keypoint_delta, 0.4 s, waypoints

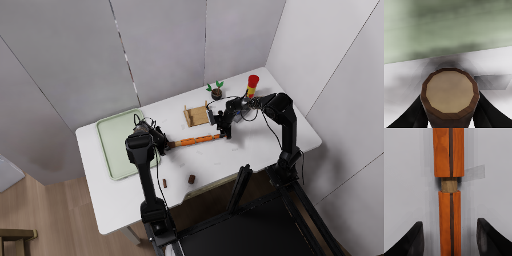R 138 1241 749, -23 97 -6, -22 0 98, 42. L -133 1274 689, 44 89 9, -21 0 98, 34. Camera 1292, 0 85 53, 100 1 0

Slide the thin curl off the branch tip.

R492531499500499496499499505 L500500500502500489498500511
